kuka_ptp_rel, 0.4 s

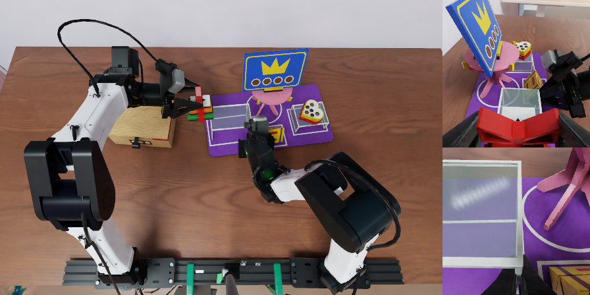R joints 35 115 38 47 24 15, 403 -62 50, 88 10 -46, 10 -99 -1, 3. L joints 0 115 86 -38 73 66, 425 94 209, 12 -96 -27, -99 -13 0, 50. Camera 67 36 793, 35 -1 -94, 0 -100 1

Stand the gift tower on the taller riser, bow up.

R: PTP_REL {A1 -0.10, A2 0.58, A3 -0.24, A4 0.79, A5 -0.12, A6 -0.07}
R: GRIP(0.0)
L: GRIP(8.1)
